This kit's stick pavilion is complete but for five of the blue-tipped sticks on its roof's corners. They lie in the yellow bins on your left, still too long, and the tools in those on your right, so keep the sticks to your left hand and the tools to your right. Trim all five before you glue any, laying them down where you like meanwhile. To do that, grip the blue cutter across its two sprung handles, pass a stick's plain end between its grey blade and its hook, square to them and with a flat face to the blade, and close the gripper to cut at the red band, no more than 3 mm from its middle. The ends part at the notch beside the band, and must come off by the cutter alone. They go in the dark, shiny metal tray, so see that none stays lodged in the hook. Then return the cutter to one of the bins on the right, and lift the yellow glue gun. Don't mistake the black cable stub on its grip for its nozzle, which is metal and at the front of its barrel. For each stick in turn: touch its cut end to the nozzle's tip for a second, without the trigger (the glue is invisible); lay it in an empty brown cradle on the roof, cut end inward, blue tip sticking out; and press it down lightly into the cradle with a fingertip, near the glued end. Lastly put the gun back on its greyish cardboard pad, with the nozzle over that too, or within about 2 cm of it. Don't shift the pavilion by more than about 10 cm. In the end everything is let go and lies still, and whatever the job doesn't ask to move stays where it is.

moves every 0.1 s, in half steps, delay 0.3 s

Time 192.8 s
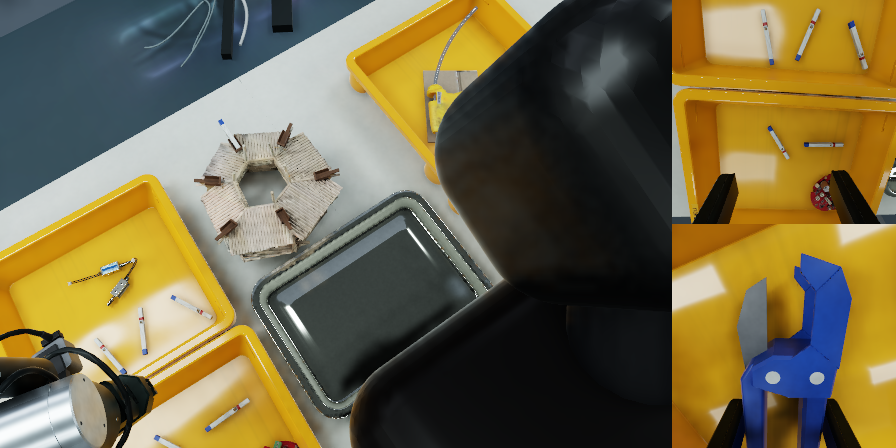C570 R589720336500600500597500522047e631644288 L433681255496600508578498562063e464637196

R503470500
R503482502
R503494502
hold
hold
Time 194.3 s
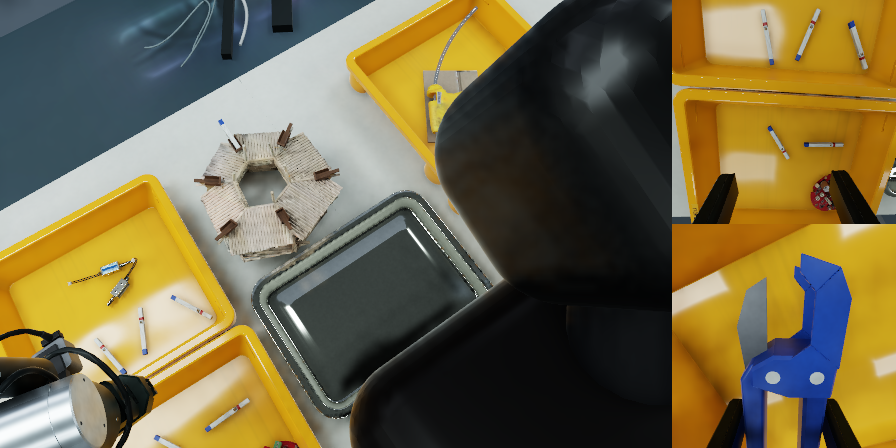C570 R588711335498600497599503516047e633642291 L433681255496600508578498562063e464637196

R473450500483524503500e510482559
R480454498486520500500e507482552
R486464500488516499500e503484541
R491478499493508500500e502490526
R497492500e499496512
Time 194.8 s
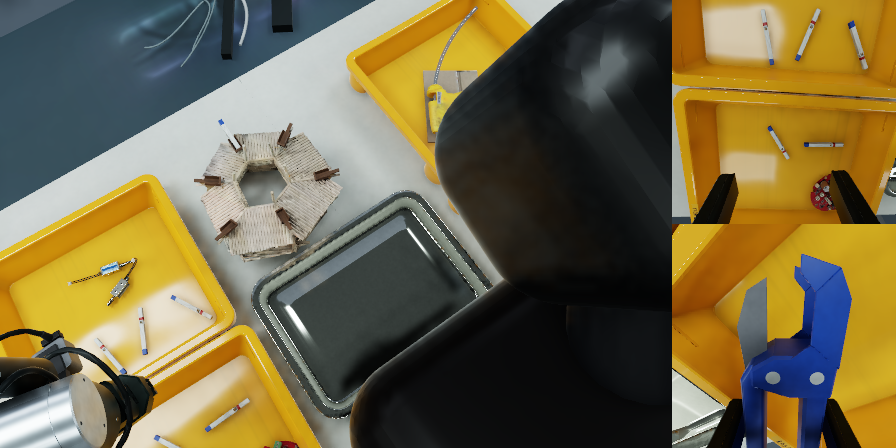C570 R580700334490598483599508491047e636639304 L433681255496600508578498562063e464637196

R497498500
hold
hold
hold
R496500499498502499500e497502505
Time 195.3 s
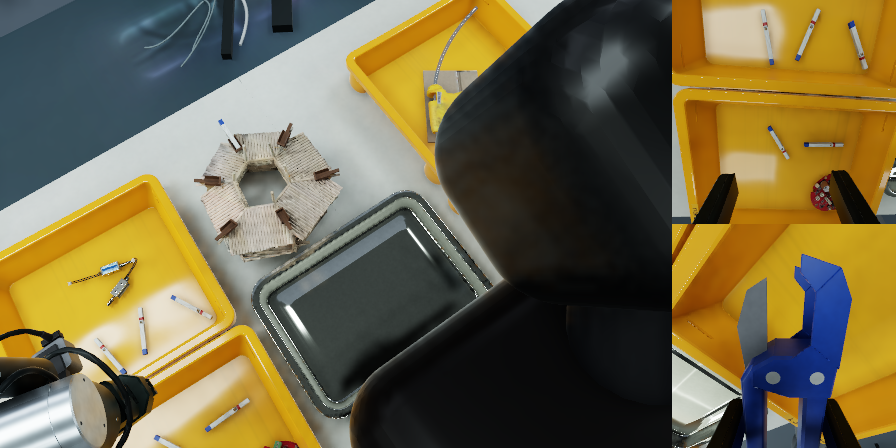C570 R579696334490597479599507485047e636637309 L433681255496600508578498562063e464637196

R492502497493508500500e494502508
R489506492487516498500e490504510
R483508490482526497500e487506515
R476508485476530495500e482506519
R472508485470536494500e478508524
R467506484467540491500e475508529
R464502485464544489500e472506529
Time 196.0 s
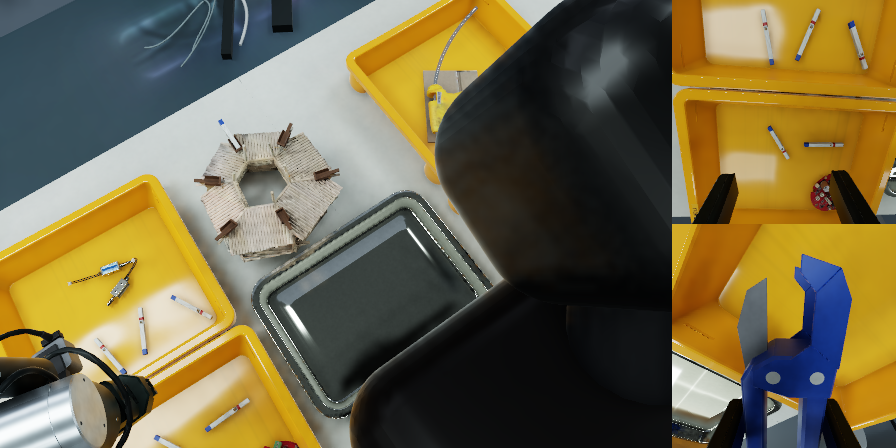C570 R576697332488595470595503470047e634637311 L433681255496600508578498562063e464637196

R460496487462546485500e471506531
R458492490461548482500e469504534
R457488492458546480500e467502533
R456484496456546479500e467502533
R454478499457544477500e467500533
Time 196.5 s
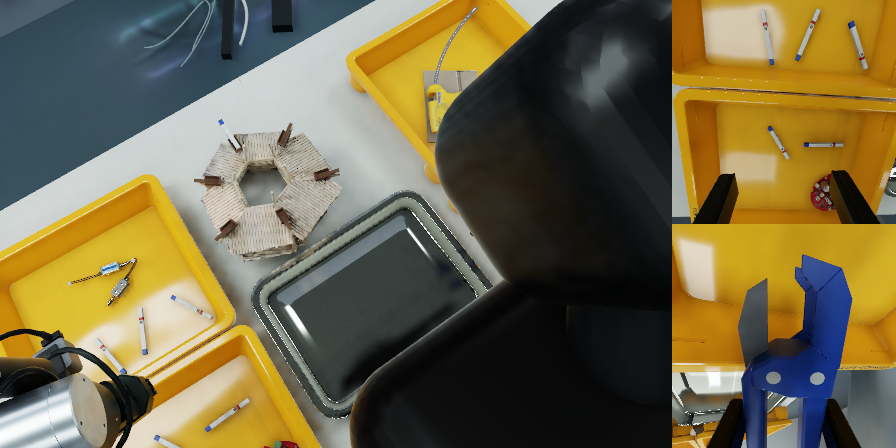C570 R567697328480583447575478437047e627639319 L433681255496600508578498562063e464637196

R456476503460542477500e468498531
R458474507461538475500e469496530
R461474509463534476500e469496527
R465474512468530480500e474496523
R469476512471526482500e476496520
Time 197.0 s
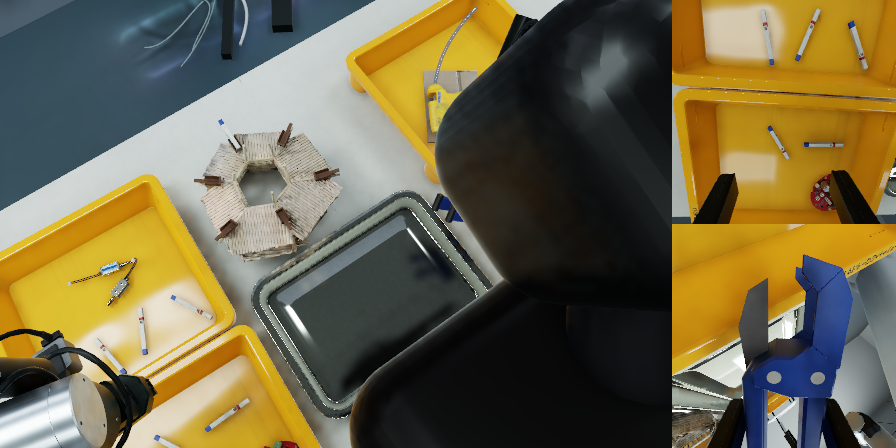C570 R555692327469563429537439430047e619639327 L433681255496600508578498562063e464637196

R473480510476520485500e480496518
R480486508483514490500e484496513
R489492505490508493500e490498507
R496496502e495498504
R499498502
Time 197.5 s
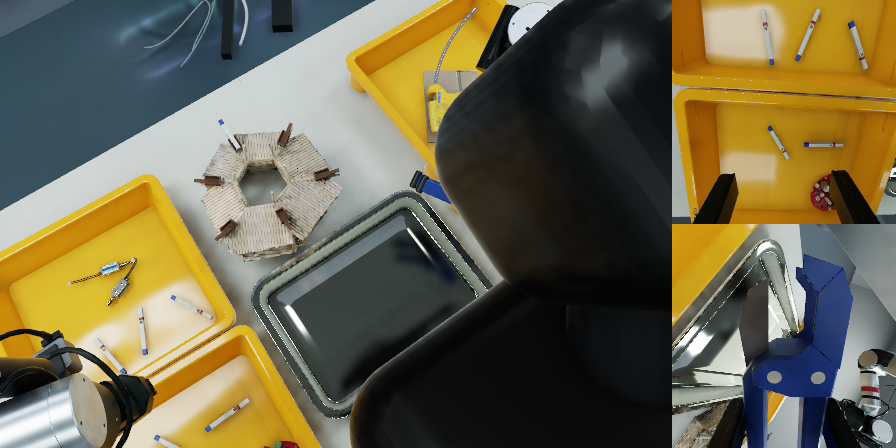C570 R547686330460549422509418444047e613638332 L433681255496600508578498562063e464637196

hold
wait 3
R492508497498502499500e491504499
R471528492492508497500e473516490
R446554479487514494500e448530480
R427570461483518490500e430538470
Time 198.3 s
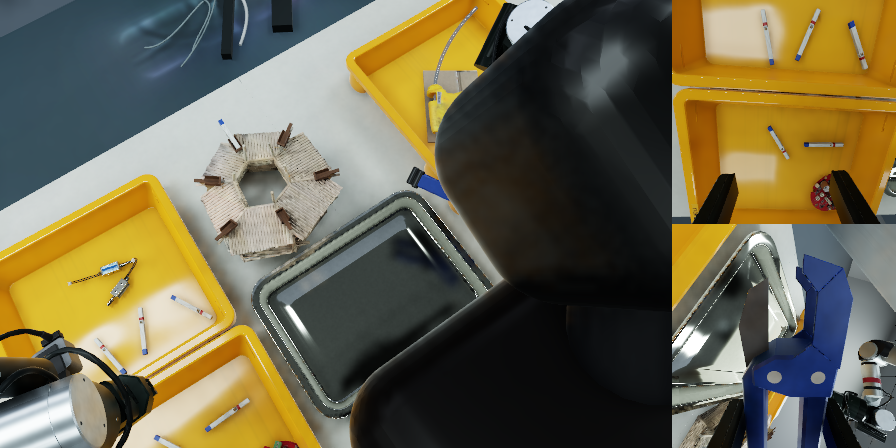C570 R546686330459547422506416446047e611638332 L433681255496600508578498562063e464637196

R419574441479516485500e421538463
R421572422477512484500e414532462
R426560414479508485500e420524461
R444544419482504487500e435516467
R465524446489502492500e459508478
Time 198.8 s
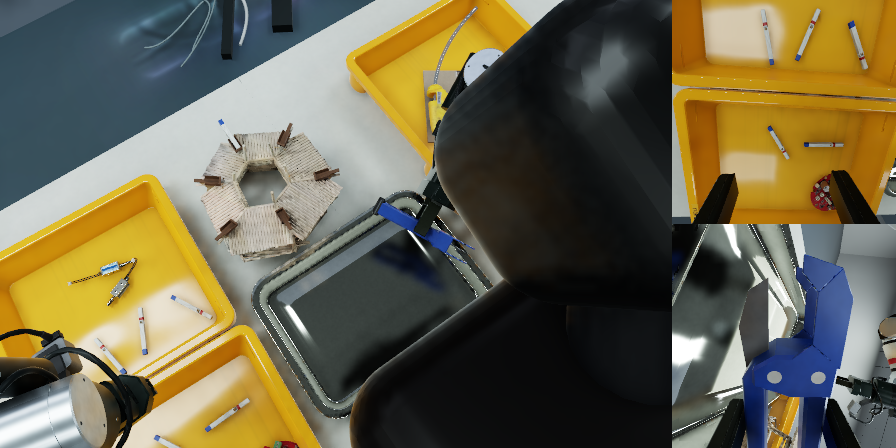C570 R531701321454541421491410458047e598645327 L433681255496600508578498562063e464637196

R486510478495500497500e481502492
R495502497
hold
hold
hold
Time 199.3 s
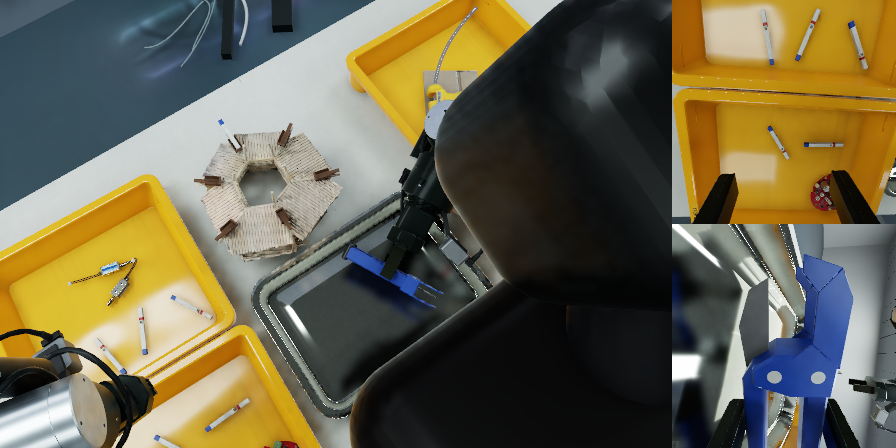C570 R522710307455536418483407469047e586649321 L433681255496600508578498562063e464637196

Le500500500
L500502500500496500500e500500500
L498502499500490500500e502502501
L498504499501484498500e504504501
L498506499501480498500e506504502
L496506499501476498500e506506502
L496508499502470497500e506506502
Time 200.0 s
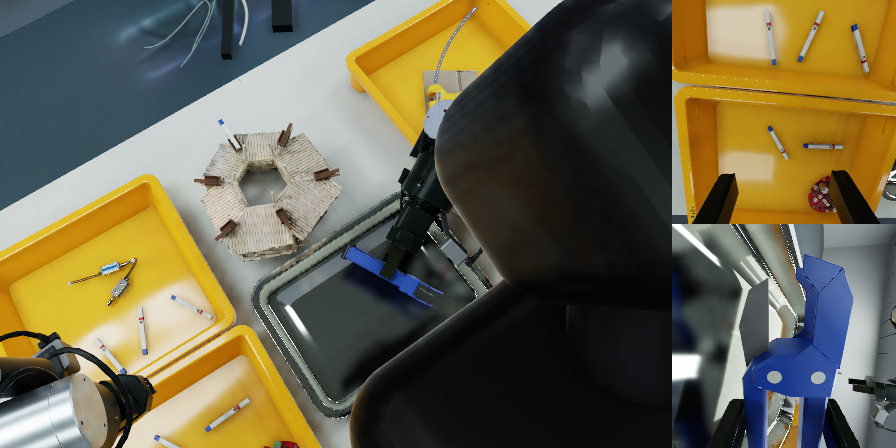C570 R521710307455536418483407469047e585649321 L433681255495600508575498566063e465638196

L496508499504466498500e508506503
L496510499504464498500e509508501
L496512499502460497500e509508504
L495512497502456497500e509508504
L494512498502454497500e509510504
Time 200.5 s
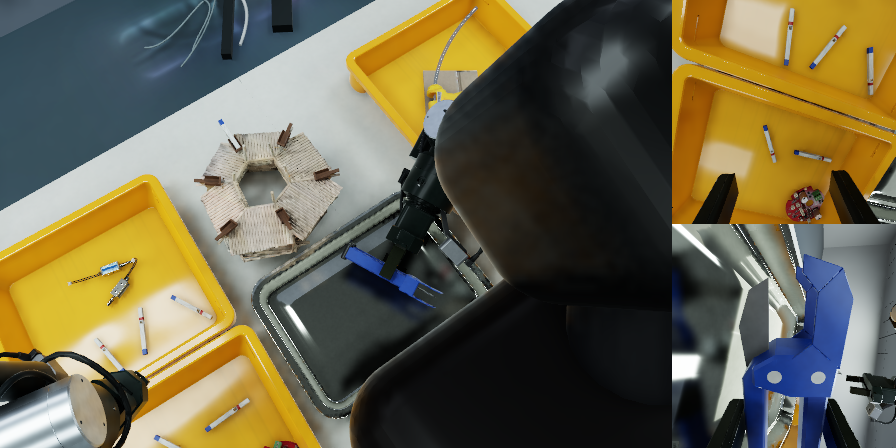C570 R521710307455536418483407469047e585649321 L432683255495600509556495583063e466639197

L495514497502452497500e511510505
L494514498503450495500e512510504
L495516497503448495500e514510505
L495516497503444495500e514510505
L497518498503442495500e514510505
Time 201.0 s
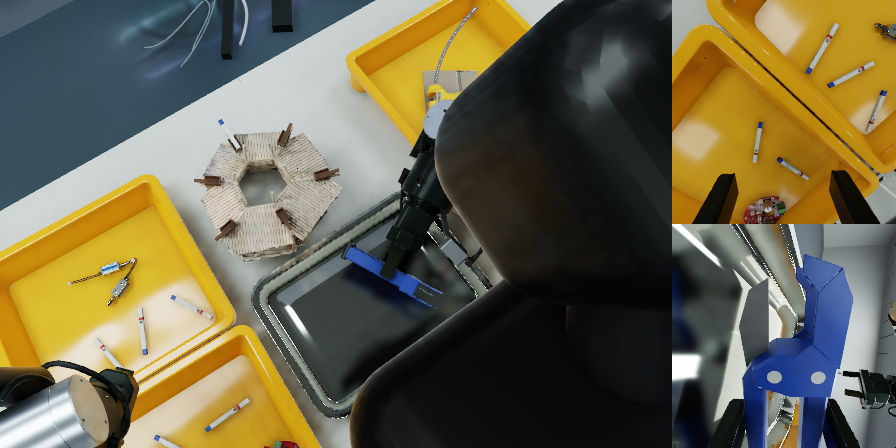C570 R521710307455536418483407469047e585649321 L431686254495600508517493598063e469641198

L495518497503442495500e515510506
L498518496503442495500e515512506
L498520496503440495500e515512506
L499520494503438495500e515510506
L499520494502438494500e515510506
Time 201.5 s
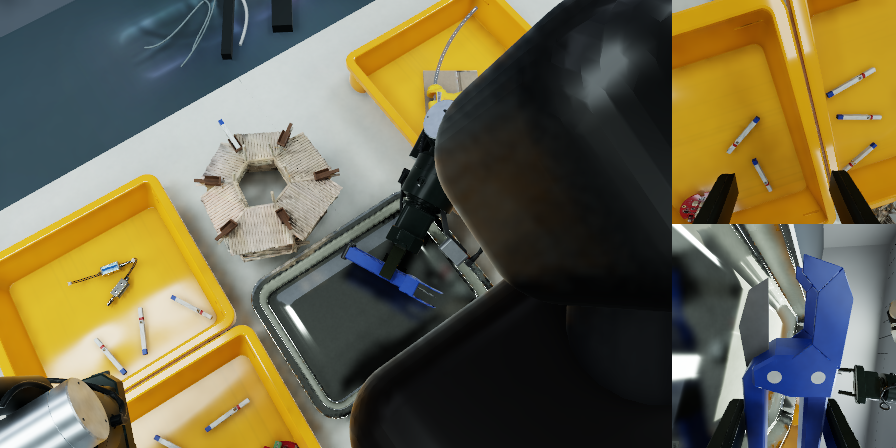C570 R521710307455536418483407469047e585649321 L430691253495600508464490593063e472644199

L500522493502438494500e516510509
L502522494501438496500e517510507
L502522494501438496500e517510507
L502522494502440494500e517510507
L503522495502440494500e517510507
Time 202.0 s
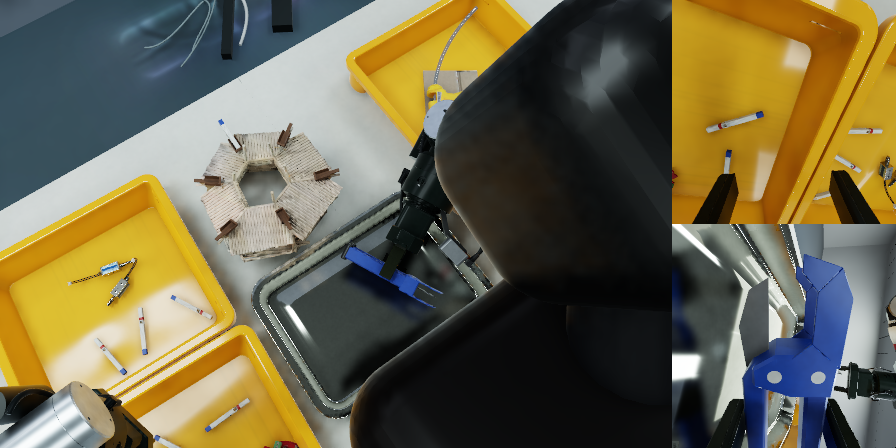C570 R521710307455536418483407469047e585649321 L430696251495600507419492558063e476647201

L503520492501440496500e517508507
L505520493501440496500e517508507
L505522493501442496500e517508507
L505522493501444496500e517508507
L505520493500446497500e514508508
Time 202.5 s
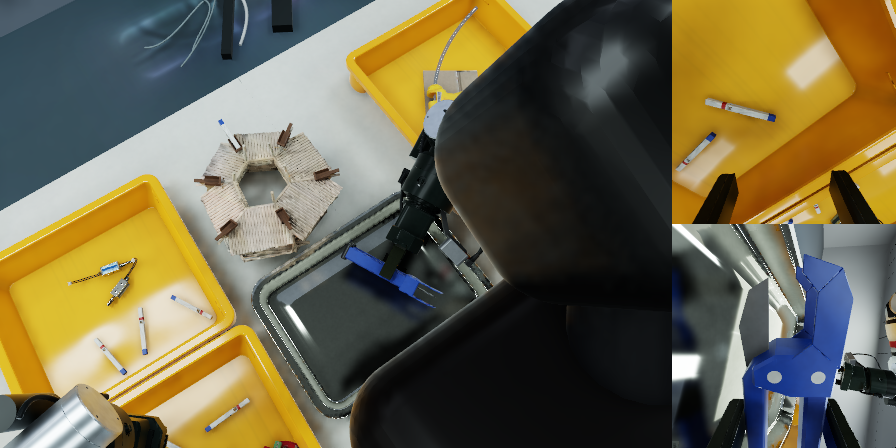C570 R521710307455536418483407469047e585649321 L431702249496600505400496504063e480649203

L506520495500448497500e514506508
L509520494500450497500e514506508
L507518493500452497500e513506506
L507518493500456497500e511506508
L506516492498458496500e510506507
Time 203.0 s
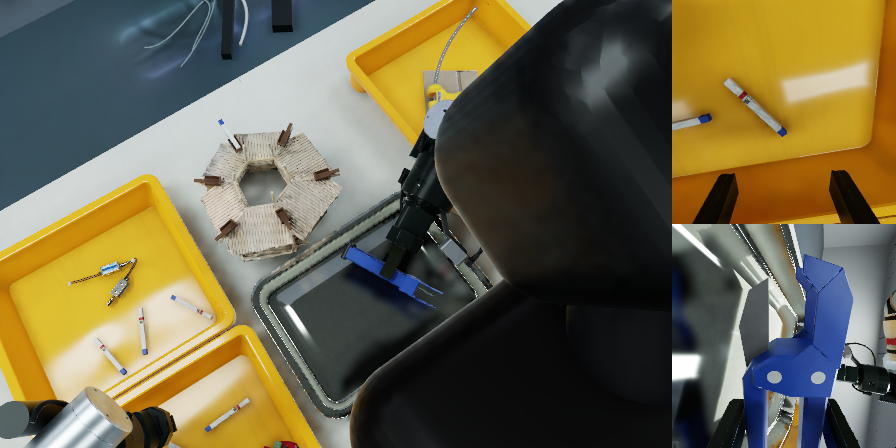C570 R521710307455536418483407469047e585649321 L432707247497600503411499455063e484651205

L507516493498460496500e510504507
L506514495500464497500e510504507
L505512496500468497500e509504504
L505510496498472499500e508502503
L504510498500476500500e508502503
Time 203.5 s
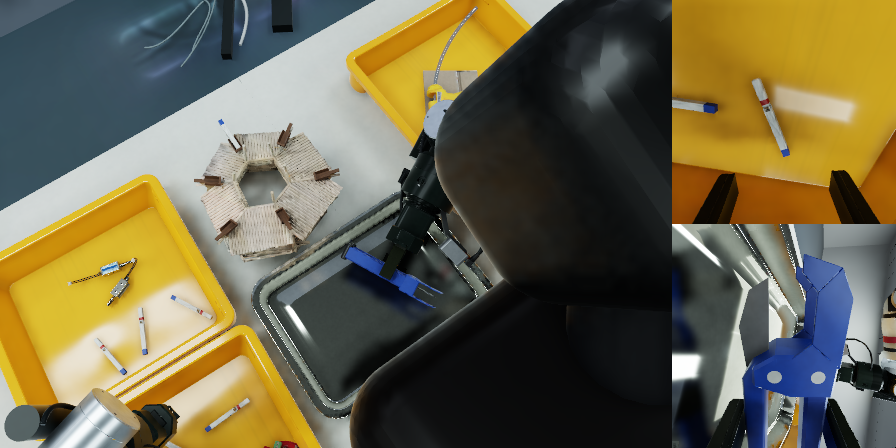C570 R521710307455536418483407469047e585649321 L434711245499600501435500424063e487652206

L505510496500480500500e508502503
L505508496498482499500e505502503
L502506497498486499500e503502502
L501504498498494499500e502500501
Le502500501
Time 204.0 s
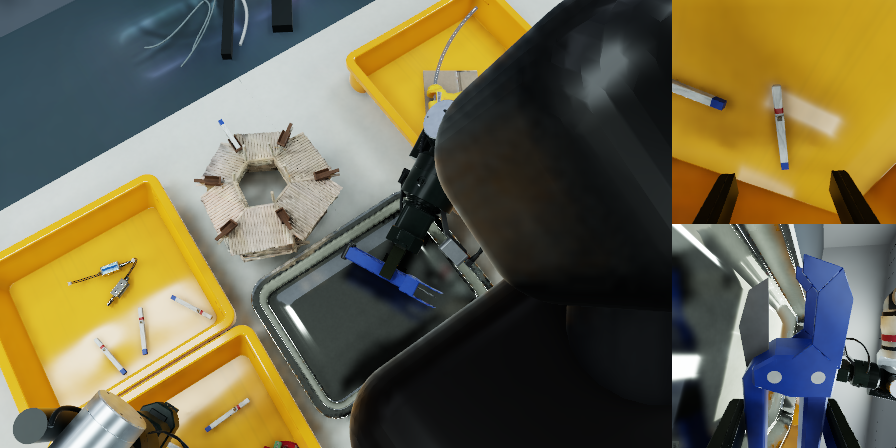C570 R521710307455536418483407469047e585649321 L436714245499600500454500411063e488653207

hold
hold
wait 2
L500510500500498500460
L499518502500498500460
L499520502500500500472e487492484
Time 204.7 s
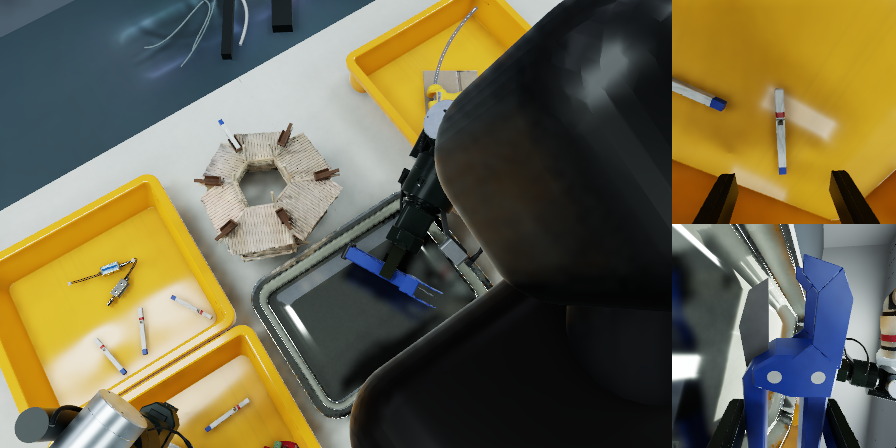C570 R521710307455536418483407469047e585649321 L436714244500600499457499410063e488653207

L499518504502502501491e483490478
L500516497
L501512498
L501510498
L501508498e486492485
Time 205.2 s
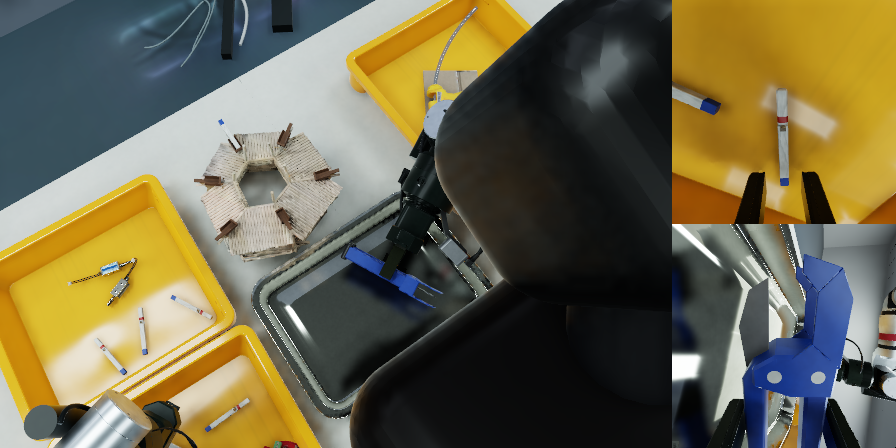C570 R521710307455536418483407469047e585649321 L435718245499600500458500409022e487652205

L500504500e483490483
L498502496498500499479
L501502498498500499479
L500500500500500500492
L500500500500500500495
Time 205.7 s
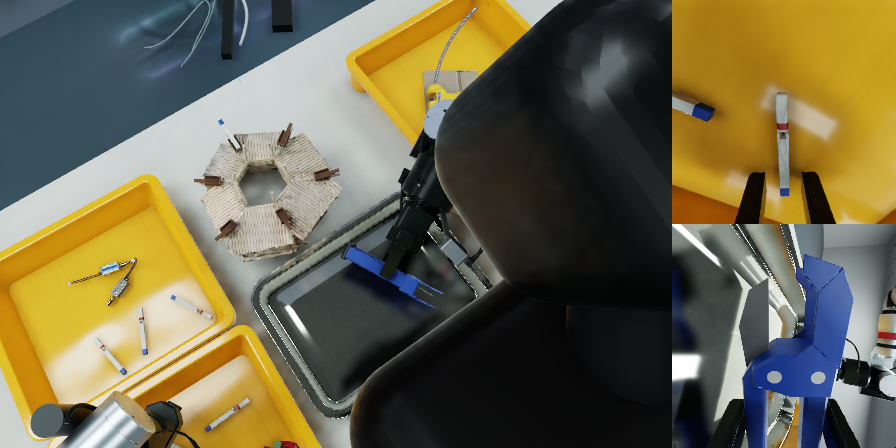C570 R521710307455536418483407469047e585649321 L435720245500600500458500409016e485651203

L500500500500500500495
L500500500500500500495
L500488500
L500476500
L498470499
L497470498
L498480499e485488482
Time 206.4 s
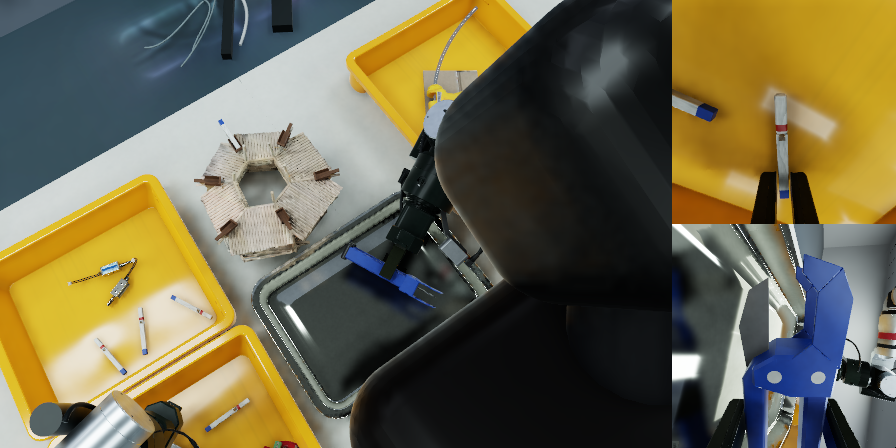C570 R521710307455536418483407469047e585649321 L436719245500600500458500409006e485650203

L498492499e487490484
hold
hold
hold
L500500500500502500495e500500497
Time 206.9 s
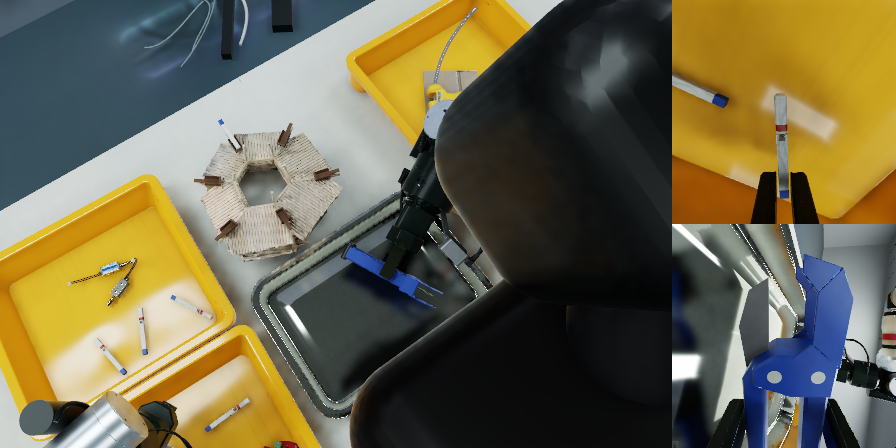C570 R521710307455536418483407469047e585649321 L435714245500600500458500409006e483649201

L502498504500508500495e500500497
L504496508500518503495e498498499
L508496513500526503495e498498499
L511496515499534502495e496498499
L512492518499540502495e496498499
L514490522499546504495e496498499
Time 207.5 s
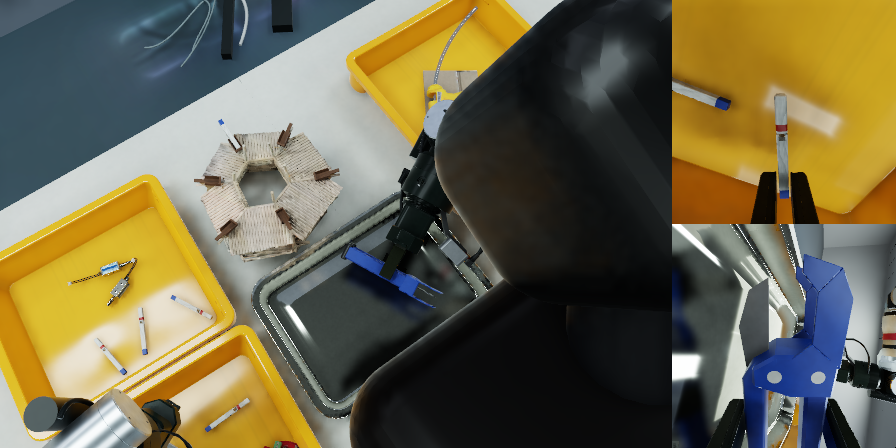C570 R521710307455536418483407469047e585649321 L436714246499600500450500413006e483649200

L518490527499552504495e496498499
L522490528499558504495e496498499
L525490527499562504495e496498499
L529488528499566504495e494498498
L532488528499568504495e494496498
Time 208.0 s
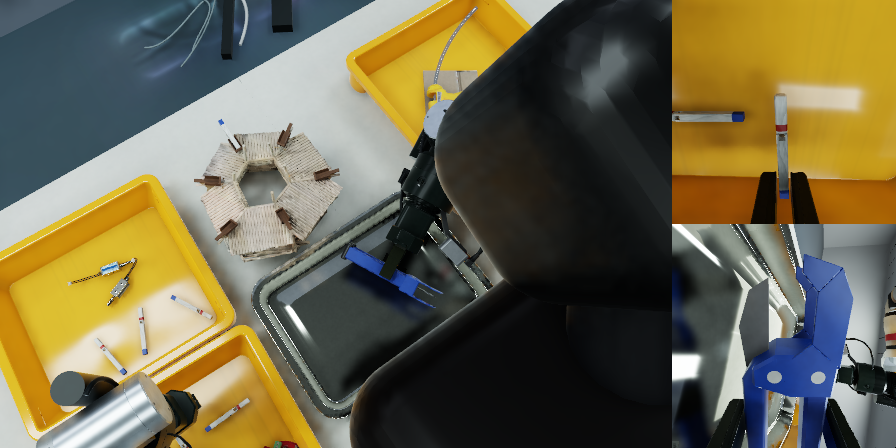C570 R521710307455536418483407469047e585649321 L440712252496600500419497442006e482648200

L535488527498572503495e494498498
L538488527497574505495e494498498
L541488529498574506495e494498498
L544486528499574504495e495496497
L544486524499574504495e495496497
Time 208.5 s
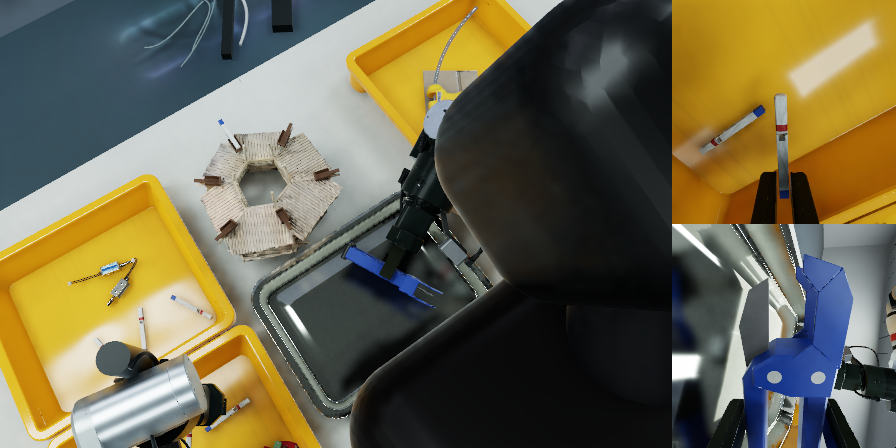C570 R521710307455536418483407469047e585649321 L448709259494600503400493503006e481648200

L545486520499574504495e495496497
L549488517499572504495e496496495
L548488515499570504495e495496497
L547488513499568504495e495496497
L545488510499566504495e495496497
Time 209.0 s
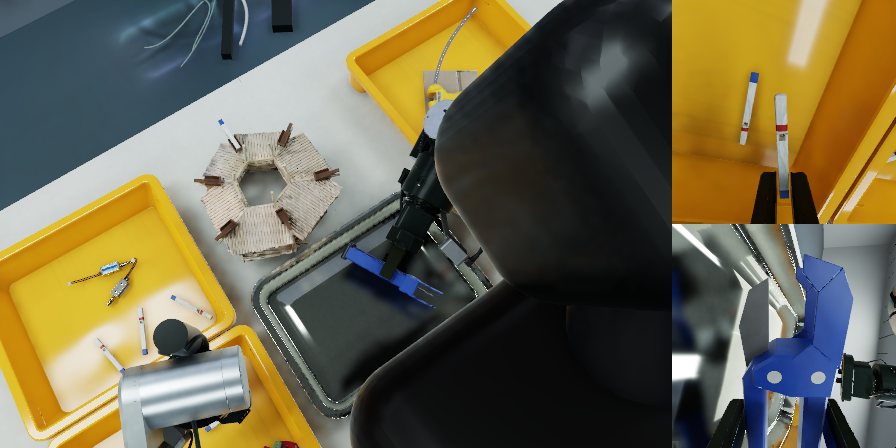C570 R521710307455536418483407469047e585649321 L460705266492599508426489566006e480647199

L546488508500562503495e498498496
L543488506500556503495e498498496
L539488503500552503495e497496498
L535490503500548503495e495496497
L532492500500540503495e498498496
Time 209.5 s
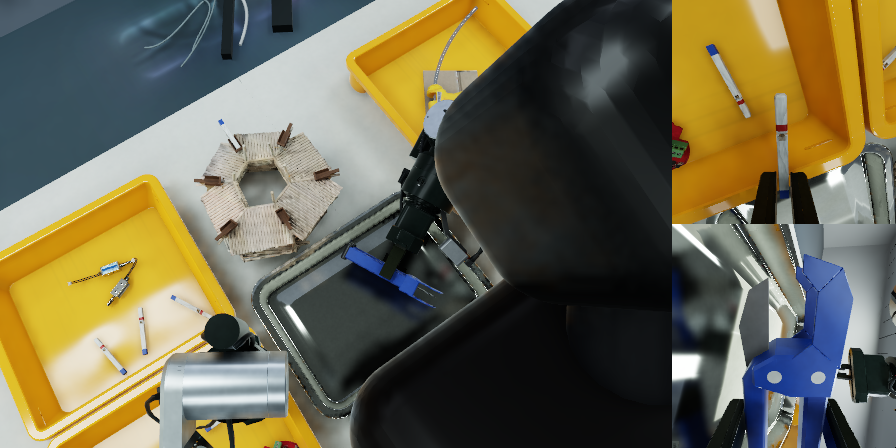C570 R521710307455536418483407469047e585649321 L472702270495599512478487597006e479646198

L527492500500534503495e498498496
L523494499502528501495e498498496
L516496499502520501495e498498496
L508498499500510500495e498500499
Le499500502
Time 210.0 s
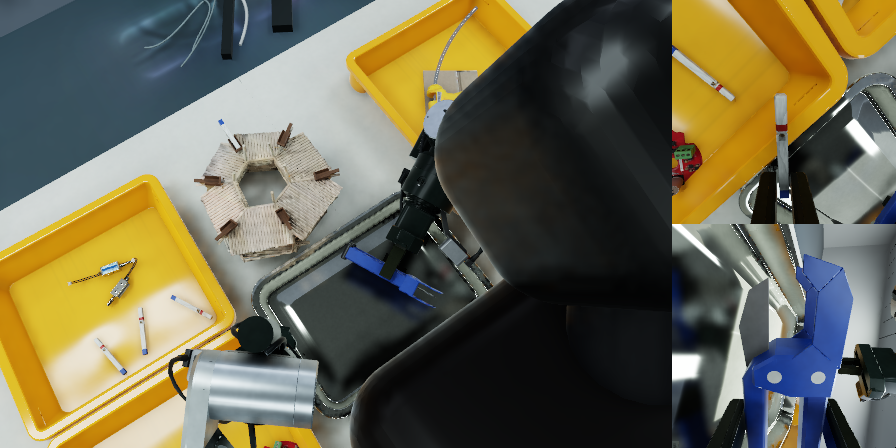C570 R521710307455536418483407469047e585649321 L480699270497599515516486598006e478646198

hold
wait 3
L502502501499504502495e499500502
L509504504499510502495e500502503
L516510509502520501495e504504505
L525516513502530501495e505506506
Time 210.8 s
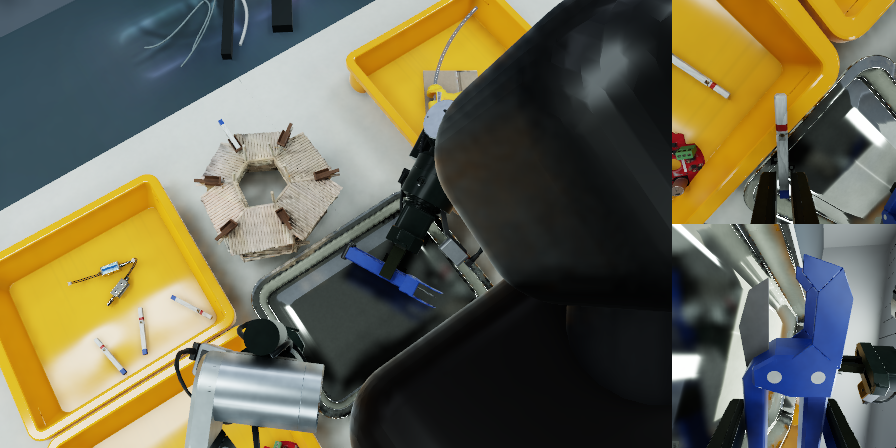C570 R521710307455536418483407469047e585649321 L482699270498599515523486596006e478646197

L534520517503538502495e506508509
L541520522505546503495e506508512
L548524522505552503495e507510515
L554524524505556503495e508510516
L560524523507560505495e509512519
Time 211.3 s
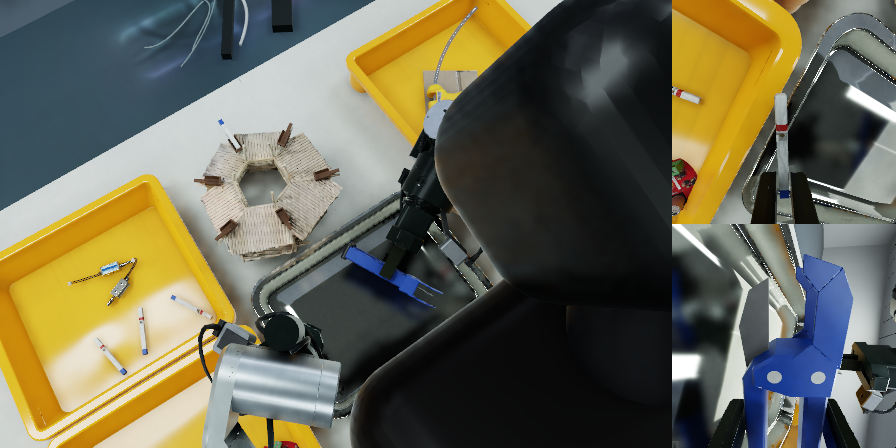C570 R521710307455536418483407469047e585649321 L488702273500599517548485586006e479647199

L563524522508564506495e510510517
L565524519509566509495e510510517
L567524520509568509495e509510519
L567522516510568507495e509510519
L566518515511564508495e508508516
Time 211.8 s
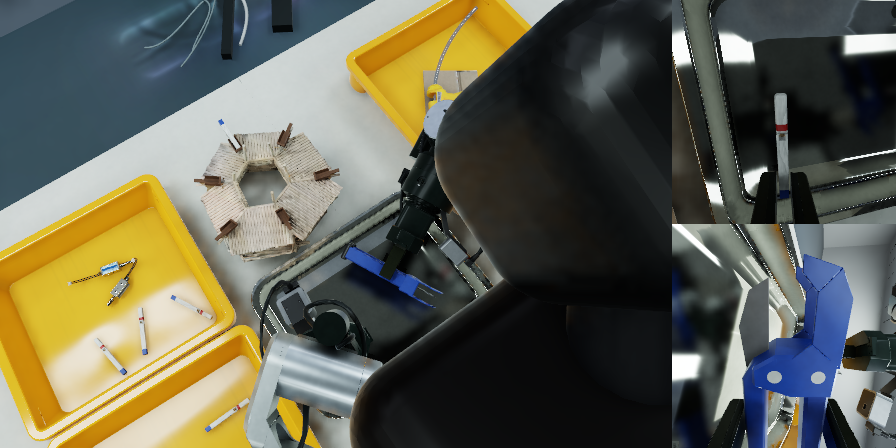C570 R521710307455536418483407469047e585649321 L502708279506598521587485546006e481649203

L564516511513560509495e508508516
L560514508511558508495e507506515
L554512504510552510495e508506513
L545510505510544507495e506506512
L539508503508536506495e506504509
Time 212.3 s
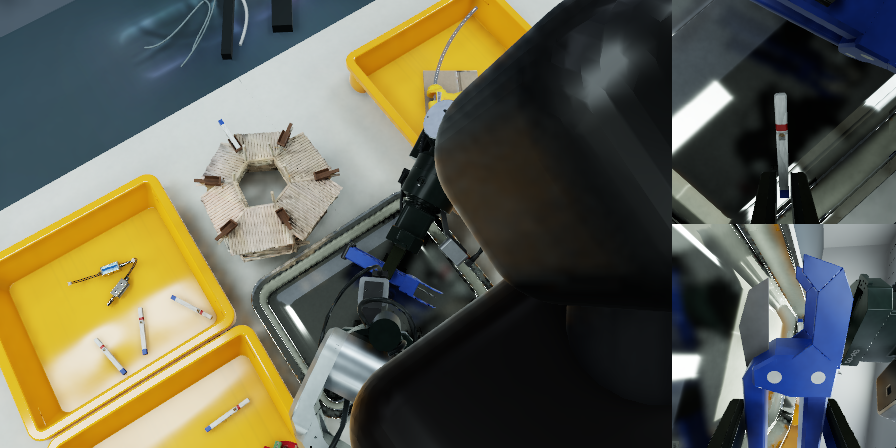C570 R521710307455536418483407469047e585649321 L519713282512596526599491487006e483651207

L528506502507526505495e504504508
L519502501503516502495e502502504
L507502500e500500503
hold
hold
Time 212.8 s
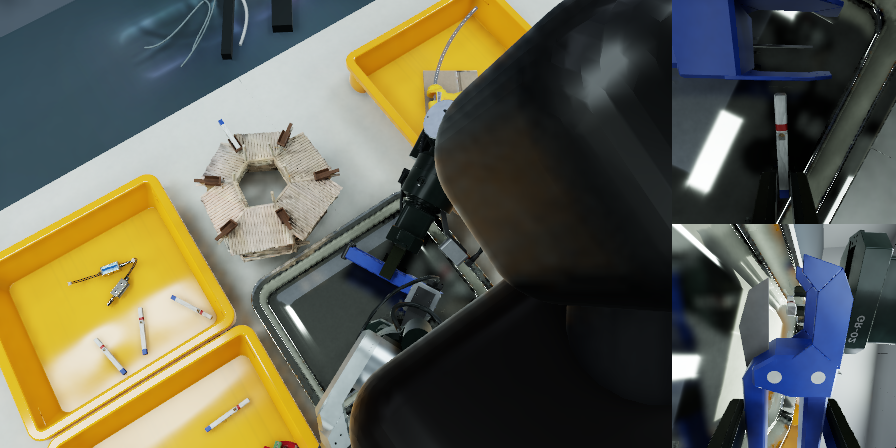C570 R521710307455536418483407469047e585649321 L528715283516595528589499455006e484653210

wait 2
L509494521503500500495e508506516
L524484559506502499495e524516549
L529480567506504499495e528516557
L515486538e516508533
L501498508
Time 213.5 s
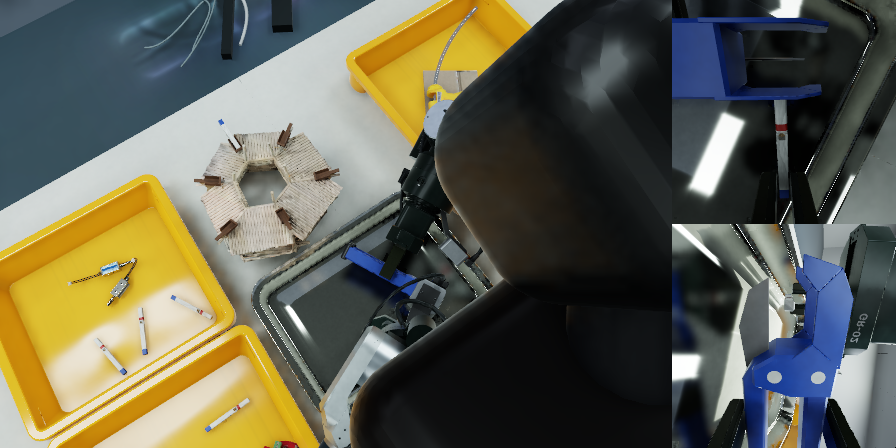C570 R521710307455536418483407469047e585649321 L530715286516594529588499453006e485653212

hold
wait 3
R500500500500500500490
hold
R500500500500500500460
R500500500500500500460
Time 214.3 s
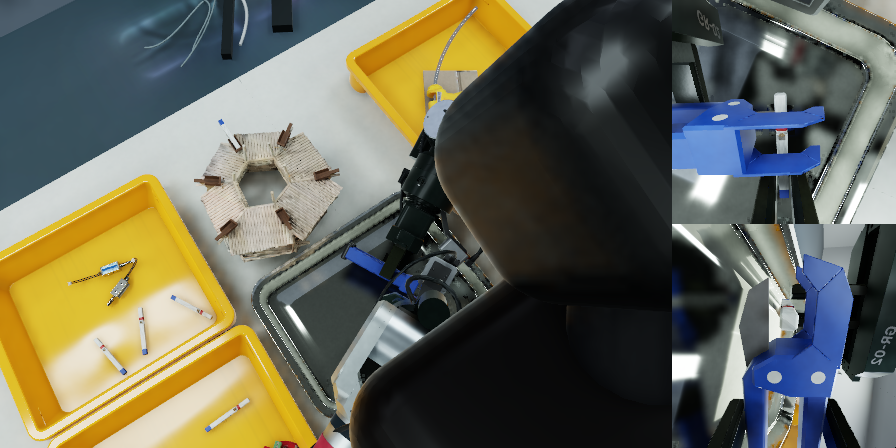C570 R521710307455536418483407469046e585649321 L533713292517594530587500451006e488655218

R500500500500500500472
R500500500500500500473
R500500500500500500473
R500500500500500500517
R500500500500500500516
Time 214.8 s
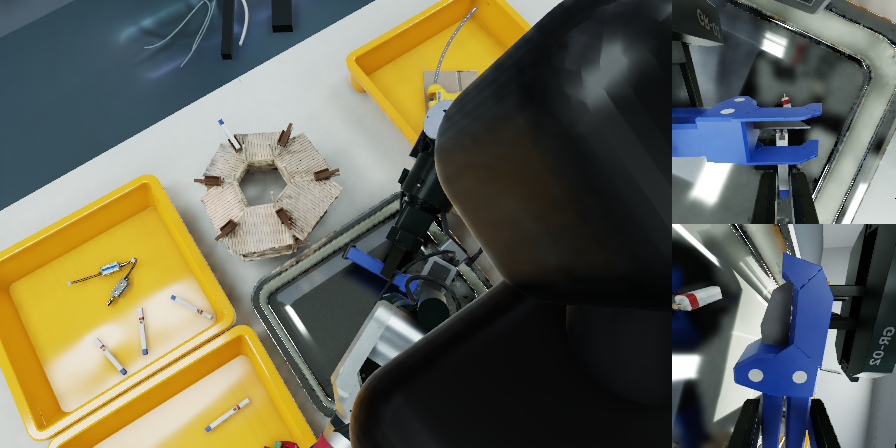C570 R521709307455535418483407469028e585649321 L533713292517594530587500451006e488655218

R500500500500500500513
hold
hold
hold
hold
